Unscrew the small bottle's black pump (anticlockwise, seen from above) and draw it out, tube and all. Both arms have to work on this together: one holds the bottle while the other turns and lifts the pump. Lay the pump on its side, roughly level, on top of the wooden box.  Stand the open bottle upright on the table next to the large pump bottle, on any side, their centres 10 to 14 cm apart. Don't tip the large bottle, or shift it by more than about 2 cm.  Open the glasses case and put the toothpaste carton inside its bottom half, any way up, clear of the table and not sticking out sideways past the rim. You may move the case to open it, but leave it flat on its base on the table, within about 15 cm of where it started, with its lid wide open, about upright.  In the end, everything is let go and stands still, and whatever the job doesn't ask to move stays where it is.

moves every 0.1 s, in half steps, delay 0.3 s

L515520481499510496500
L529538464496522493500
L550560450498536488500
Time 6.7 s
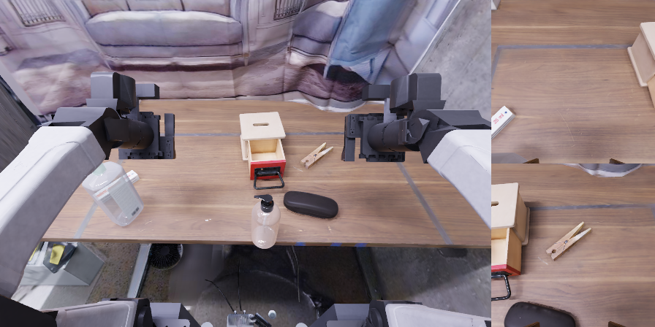C546 R572600349501569572600501498073 L447598351501568573600500498074

L564576448500546487500
L572582447502552485500
L576578448504556484500
L579574449506556484500
L579574449506556484500
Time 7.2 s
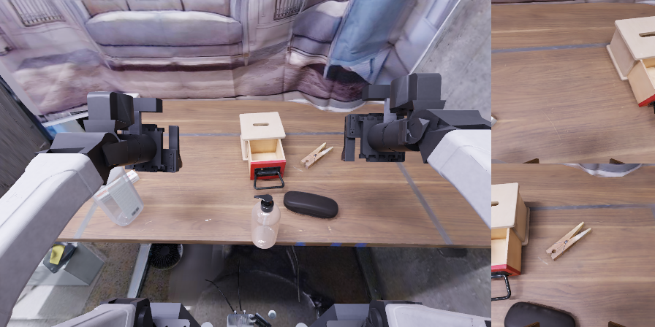C546 R572600349501569572600501498073 L453602346516563576599495484074

L578574446504556484500
L575574444504556484500
L575572442504554484500
L572572441504554484500
L572574439502554485500
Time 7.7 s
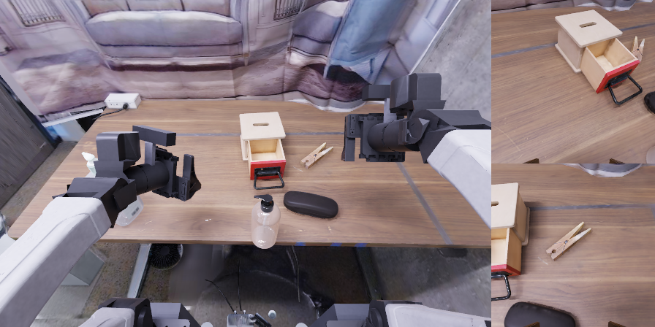C546 R572600349501569572600501498073 L467613339548550572586488451074

L569574436502554485500
L570576433500552485500
L567582432495552485500
L564588429492552486500
L560588428492550486500
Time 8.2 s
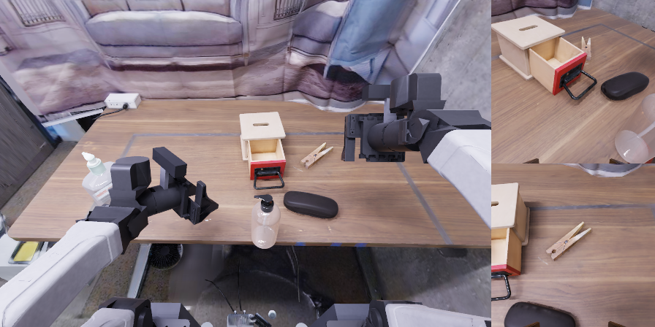C546 R572600349501569572600501498073 L478621333571538560568488427074

L542570437489536491500
L536564439487534491500
L534558446491530492500
L533560444489530493500
L523558445486524496500
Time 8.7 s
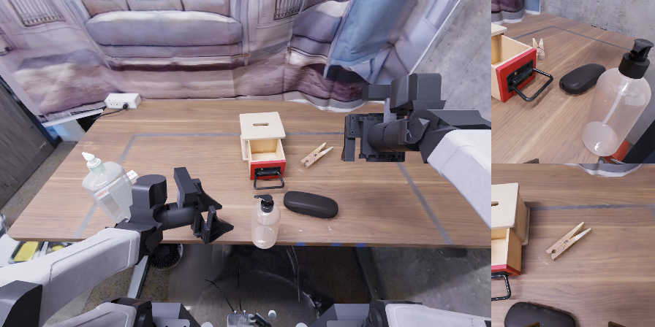C546 R572600349501569572600501498073 L489631326587529539544487411074

L521540458496522495500
L520528469505520494500
L521526471507518494500
L516530468503516495500
L514530469499516498500
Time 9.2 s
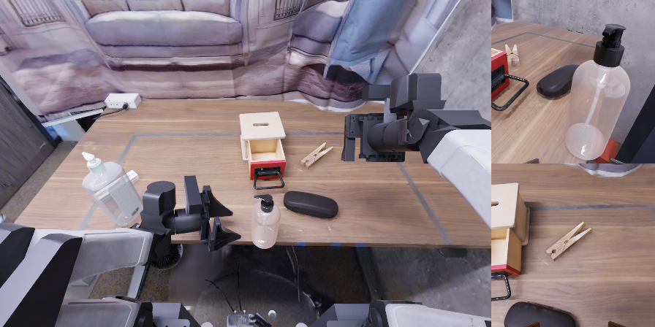C546 R572600349501569572600501498073 L495634323594522528530490405074

L514530469499516498500
L515526473503516497500
L510528472499512498500
L504532470490510501500
L499532469488506502500
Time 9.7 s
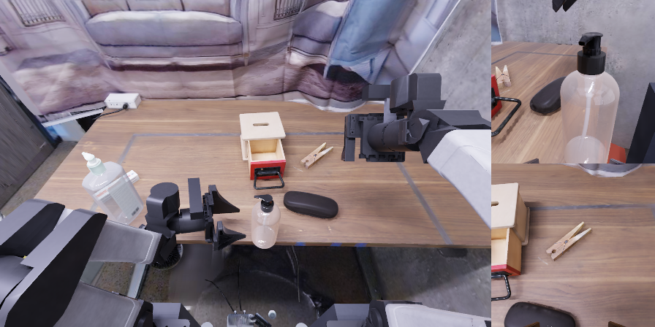C546 R572600349501569572600501498073 L499633324597514522522502402074

L500530471488506502500
L498530473488504503500
L498532473487504504500
L498524478490504503500
L498514488494502502500
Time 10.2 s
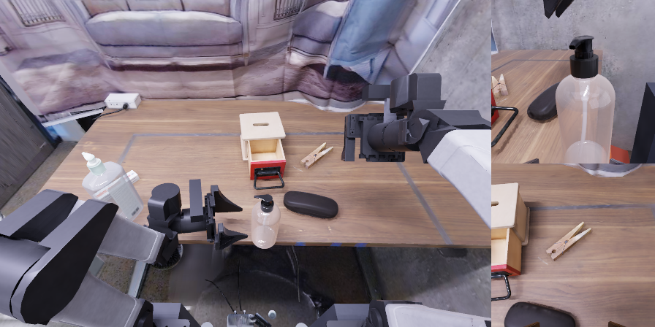C546 R572600349501569572600501498073 L500634323597512519518504402074

L500506494
L499504498
hold
hold
hold
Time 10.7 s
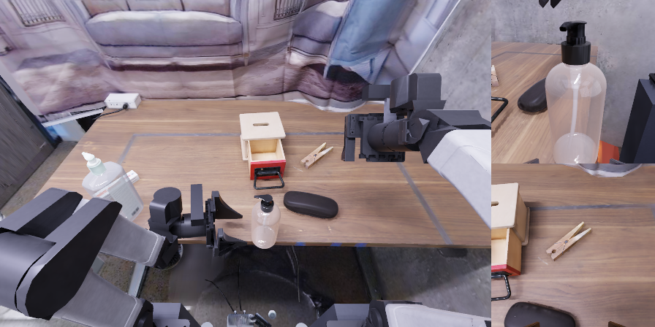C546 R572600349501569572600501498073 L500636320598514517517500401074

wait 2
L509528495488496503500
L519556492478494509500
L532552501483494507500
L536528516496492501500
L540502528508490498500
L538492530505490496500
L537486533505492496500
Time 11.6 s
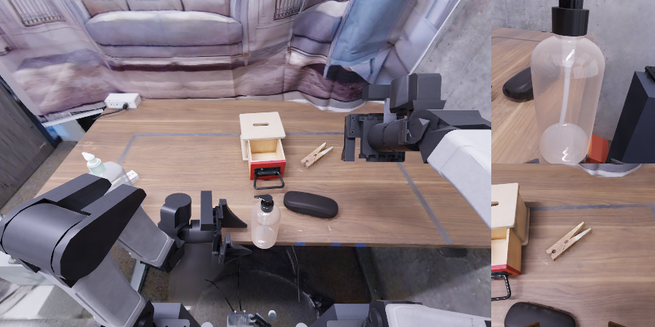C546 R572600349501569572600501498073 L504644317597518514515495401074

L537484535505492496500
L541488534505492496500
L543490533503492495500
L550494535501490496500
L555494536501490496500
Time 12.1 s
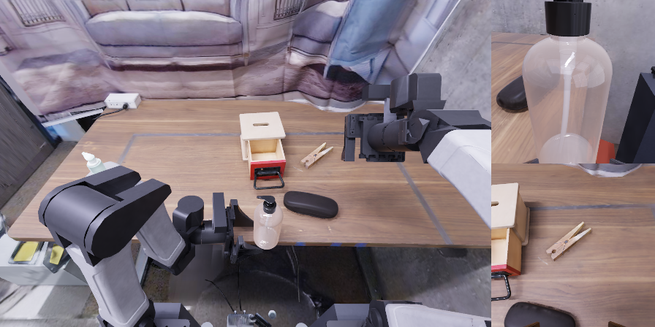C546 R572600349501569572600501498073 L511645319598517514515499401074

L542488527503492495500
L525482522503494495500
L512482519503496495500
L510482520503496495500
L510482520503496495477
